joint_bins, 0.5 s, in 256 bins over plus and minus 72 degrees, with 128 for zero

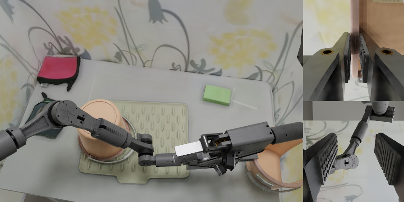R joints 13 84 -80 -113 -102 95 75, 217 -79 371, -36 93 1, 0 -1 100, 42. L joints 13 111 31 -51 69 47 -82, 322 -306 155, 20 -98 0, 0 0 -100, 9. Camera 18 -46 941, 49 8 -87, 16 -99 0

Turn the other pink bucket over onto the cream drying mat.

132 127 127 126 128 128 130 140 127 120 123 112 125 129 139 0
